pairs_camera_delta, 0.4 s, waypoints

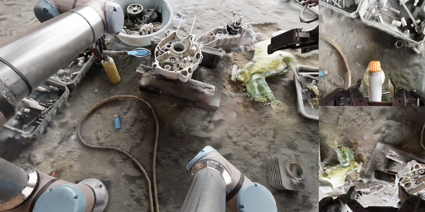R 335 -151 412, -3 -7 100, -100 2 -3, 88. L -254 -242 707, 0 43 90, -2 -90 43, 56. Camera 744, 1 -42 -91

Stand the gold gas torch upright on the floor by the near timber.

L: position x=+0 y=+3 z=+6 rotation rx=+0.2 ry=+0.0 rz=+0.2 grip=-1
